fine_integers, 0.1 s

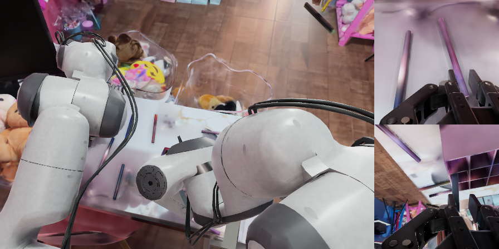R 422 41 135, 65 -10 -75, 25 96 9, 24. L 477 431 19, -79 1 -62, 2 100 0, 23. Camera -89 -66 969, 60 15 -79, 24 -97 0
42169,4126,13534,3464,23943,-64,2386,47667,43084,1897,-238,-22373,-79,2320

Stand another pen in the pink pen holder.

41365,4089,15477,3565,23880,-124,2349,47932,43192,1247,-238,-22369,-79,36
